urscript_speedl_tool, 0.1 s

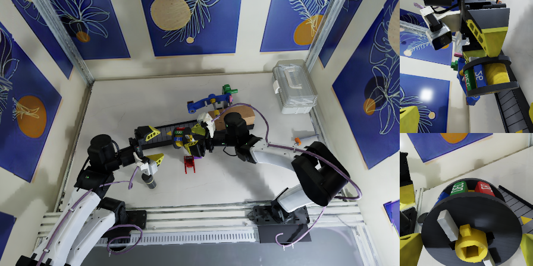R -58 743 442, -96 24 17, 23 28 93, 84. L -161 690 388, 84 21 50, 1 92 -40, 93. Camera 941, -3 85 53, 100 3 0

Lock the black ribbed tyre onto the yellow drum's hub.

speedl(in_tool([0.017, -0.018, 0.023, 0.27, 0.26, -0.34]), a=5) # right
rq_move(56) # right
speedl(in_tool([0.000, 0.000, 0.000, 0.00, 0.00, 0.00]), a=5) # left
rq_move(0) # left
